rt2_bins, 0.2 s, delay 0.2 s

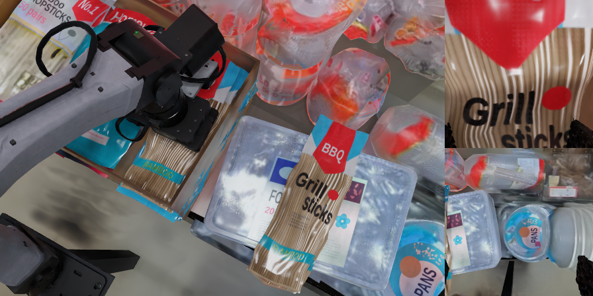R 273 -278 423, 48 0 -88, -3 -100 -2, 94. L 286 139 182, -1 -13 -99, 3 -99 13, 73. Camera 153 -3 899, 19 10 -98, 47 -88 0

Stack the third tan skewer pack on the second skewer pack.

0 128 128 128 128 128 128 0 128 127 150 129 127 127 82
